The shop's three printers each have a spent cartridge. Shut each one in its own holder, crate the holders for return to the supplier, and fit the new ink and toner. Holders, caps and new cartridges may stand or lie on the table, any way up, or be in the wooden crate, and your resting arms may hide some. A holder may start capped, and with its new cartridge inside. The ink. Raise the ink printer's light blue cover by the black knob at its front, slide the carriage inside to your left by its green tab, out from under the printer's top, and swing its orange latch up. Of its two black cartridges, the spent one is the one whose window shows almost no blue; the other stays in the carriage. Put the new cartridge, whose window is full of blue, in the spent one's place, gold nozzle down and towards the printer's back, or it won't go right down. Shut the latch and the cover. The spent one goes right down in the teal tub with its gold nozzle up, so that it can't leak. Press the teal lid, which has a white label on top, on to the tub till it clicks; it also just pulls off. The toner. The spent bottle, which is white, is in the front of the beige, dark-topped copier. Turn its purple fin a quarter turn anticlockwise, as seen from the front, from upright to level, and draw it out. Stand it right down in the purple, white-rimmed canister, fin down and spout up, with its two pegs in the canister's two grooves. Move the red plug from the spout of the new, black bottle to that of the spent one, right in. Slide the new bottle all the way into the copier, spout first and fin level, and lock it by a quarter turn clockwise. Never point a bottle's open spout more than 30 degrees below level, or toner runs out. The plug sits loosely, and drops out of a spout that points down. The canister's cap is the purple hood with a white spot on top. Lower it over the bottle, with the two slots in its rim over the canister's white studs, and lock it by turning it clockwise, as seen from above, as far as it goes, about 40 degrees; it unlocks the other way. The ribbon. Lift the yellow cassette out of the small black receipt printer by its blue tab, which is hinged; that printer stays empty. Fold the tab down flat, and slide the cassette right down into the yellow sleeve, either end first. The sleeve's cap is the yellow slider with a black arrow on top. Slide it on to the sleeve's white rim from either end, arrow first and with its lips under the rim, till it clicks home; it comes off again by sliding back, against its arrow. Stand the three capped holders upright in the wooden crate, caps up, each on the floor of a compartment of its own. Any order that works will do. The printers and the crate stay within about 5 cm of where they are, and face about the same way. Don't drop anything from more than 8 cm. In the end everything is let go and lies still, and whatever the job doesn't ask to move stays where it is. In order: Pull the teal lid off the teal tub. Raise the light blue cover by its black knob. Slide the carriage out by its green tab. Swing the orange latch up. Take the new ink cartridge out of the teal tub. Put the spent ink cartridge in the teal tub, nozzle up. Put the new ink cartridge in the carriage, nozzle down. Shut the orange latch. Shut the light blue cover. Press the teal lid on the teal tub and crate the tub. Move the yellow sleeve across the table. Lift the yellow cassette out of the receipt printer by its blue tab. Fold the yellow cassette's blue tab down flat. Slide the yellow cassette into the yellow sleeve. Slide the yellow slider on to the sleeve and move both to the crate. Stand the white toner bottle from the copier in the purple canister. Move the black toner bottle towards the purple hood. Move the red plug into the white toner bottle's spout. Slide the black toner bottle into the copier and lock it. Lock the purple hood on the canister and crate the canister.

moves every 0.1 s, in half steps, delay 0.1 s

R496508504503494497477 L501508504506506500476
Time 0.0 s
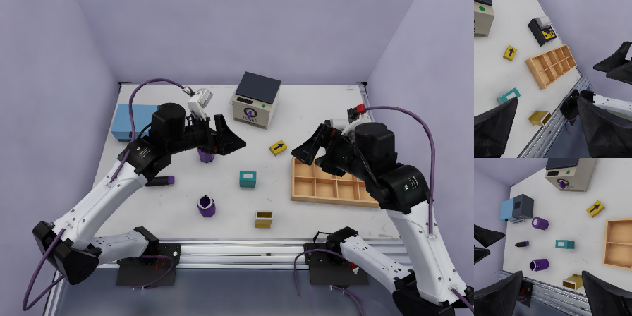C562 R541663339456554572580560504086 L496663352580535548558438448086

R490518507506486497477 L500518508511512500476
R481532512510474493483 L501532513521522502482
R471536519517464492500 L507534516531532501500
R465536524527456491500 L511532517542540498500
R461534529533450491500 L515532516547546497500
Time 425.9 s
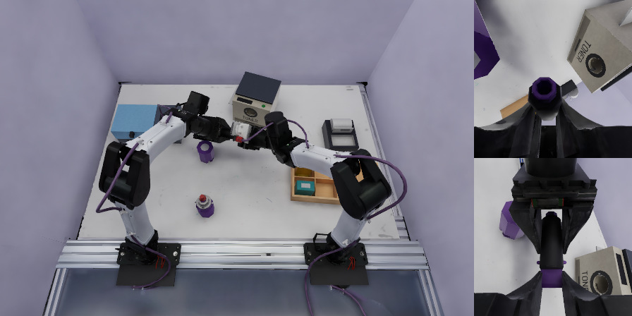C562 R497712385419540542521452585028 L489714389542584535522453585032

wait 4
L500500500500500500528
L500500500499500501528
L500500500499500501527
hold
L501496504
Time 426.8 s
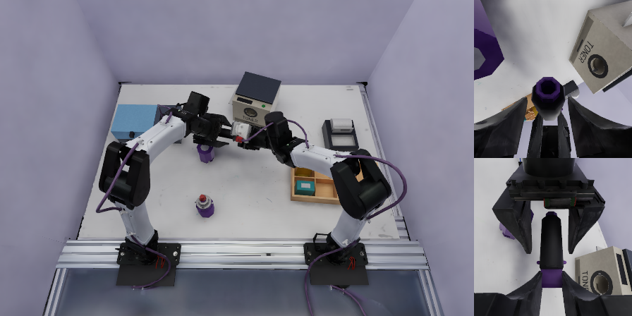C562 R497712385419540542521452585028 L489714388542584534523455586059

L503494506
L501494507
L501494507
L501494507
L501496507
L501494507
L501496507
L501496507
L501498504
hold
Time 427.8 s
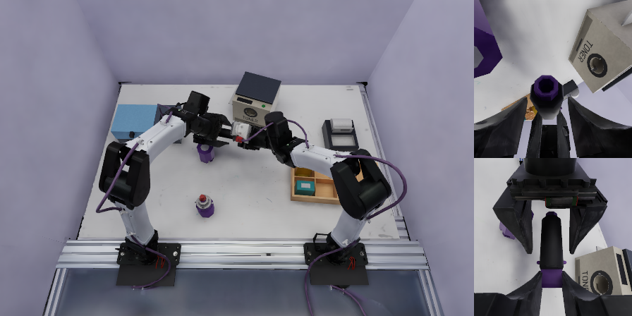C562 R497712385419540542521452585028 L489714389542584534523454586059

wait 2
R499502501501506501490 L484490501
R498504504500514503490 L470476498501498499500
R497508506498526507490 L458464493
R500516506497536511490 L448452486
R506526503494544514490 L437446483
R510530505494550517490 L434448477497500500500
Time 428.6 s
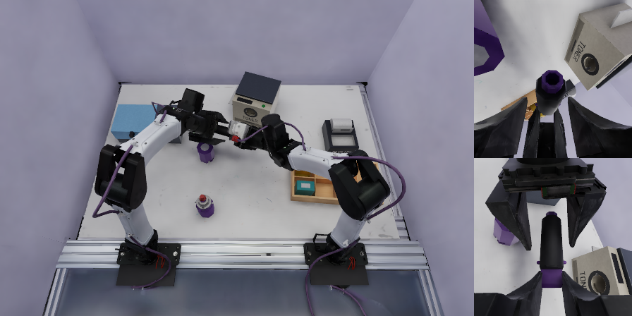C562 R495711386421536550530452582028 L484709389541583537521452585059

R513524507495552518490 L423460476500498503500
R515516510497552520490 L413468480503496506500
R517510512498544518490 L420476482505496506500
R519508512498544518490 L414490479505496509500
R520512509498542518490 L412506476502496511500
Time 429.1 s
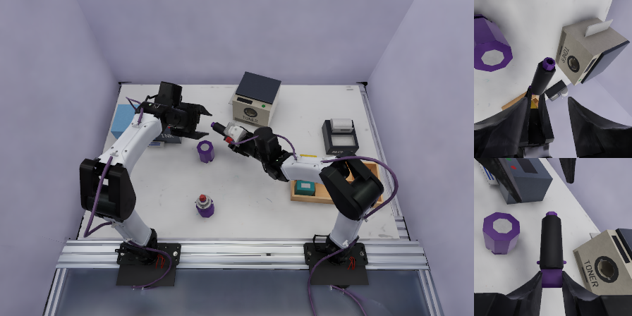C562 R494714386433531567553457573028 L470698390538581545518446582059

R517516506497540517490 L412516476501494513500
R517518503497540517490 L404514480504492513500
R518518505497542517490 L403512482505492514500
R521516505498542516490 L410510483507492513500
R521518505498542516490 L407508486507492513500
